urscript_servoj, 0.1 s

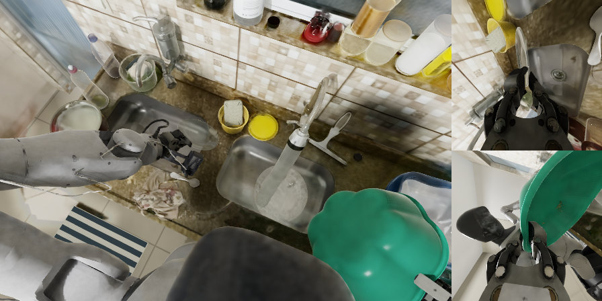R joints 20 28 6 -119 86 3 75, 253 -283 404, 27 96 -2, 24 -9 -97, 6. L joints -86 -47 101 -134 53 -1 -9, 393 284 150, 59 -21 -78, -75 24 -62, 2. Camera 175 41 872, 32 14 -94, 41 -91 0
servoj([0.3468, 0.4814, 0.1021, -2.0692, 1.5033, 0.0496, 1.3058]) # right
rq_move(242) # right
servoj([-1.5007, -0.8271, 1.7581, -2.3442, 0.9199, -0.0180, -0.1492]) # left
rq_move(251) # left

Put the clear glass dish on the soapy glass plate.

servoj([0.3587, 0.4209, 0.1546, -2.0220, 1.5246, 0.1081, 1.2984]) # right
rq_move(255) # right
servoj([-1.4728, -0.8308, 1.7220, -2.3364, 0.9646, -0.0182, -0.1160]) # left
rq_move(255) # left
